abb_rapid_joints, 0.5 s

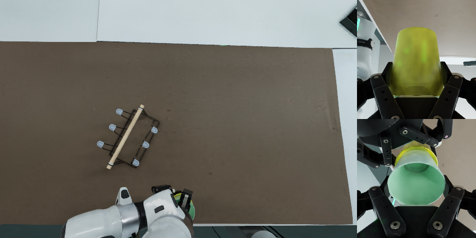R joints 30 -9 24 -114 0 97 -16, 265 -16 251, -5 -16 -99, 95 -32 0, 77. L joints -18 -33 -35 -157 -98 136 -71, 266 -11 181, 6 -81 -58, 100 8 -1, 71. Camera 457 13 865, 14 -2 -99, 0 -100 2
T_ROB_R: MoveAbsJ [30.2,-9.3,24.5,-114.3,0.2,96.6,-16.0], vmax, fine, tool0;
T_ROB_R: g_MoveTo 76.7;
T_ROB_L: MoveAbsJ [-17.9,-32.6,-35.4,-157.1,-98.3,136.2,-70.5], vmax, fine, tool0;
T_ROB_L: g_MoveTo 71.4;

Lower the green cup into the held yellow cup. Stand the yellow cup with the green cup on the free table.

T_ROB_R: MoveAbsJ [30.3,-8.7,24.8,-116.4,-0.1,99.0,-15.7], vmax, fine, tool0;
T_ROB_R: g_MoveTo 36.3;
T_ROB_L: g_MoveTo 31.4;
